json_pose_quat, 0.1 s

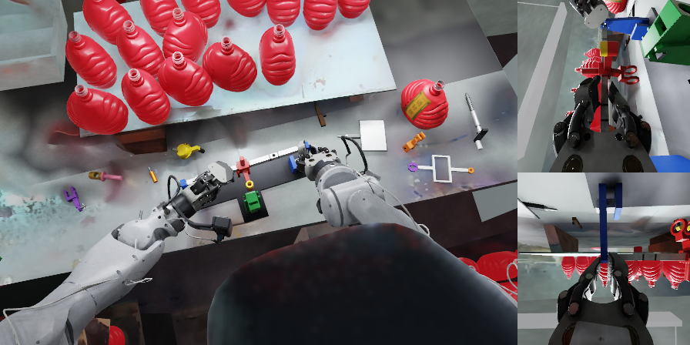R 481 -168 139, 73 4 -69, -4 100 1, 12. L 478 27 129, 45 -89 -4, -10 -1 -99, 13. Camera 163 35 1042, 31 -8 -95, -26 -97 0
{"right": {"position": [0.481, -0.168, 0.139], "rotation": [0.396, -0.017, 0.918, 0.014], "gripper": 0.012}, "left": {"position": [0.478, 0.027, 0.129], "rotation": [0.128, -0.198, 0.692, -0.683], "gripper": 0.013}}

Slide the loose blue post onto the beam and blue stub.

{"right": {"position": [0.481, -0.167, 0.139], "gripper": 0.000}, "left": {"position": [0.477, 0.024, 0.131], "rotation": [0.122, -0.192, 0.692, -0.685], "gripper": 0.000}}
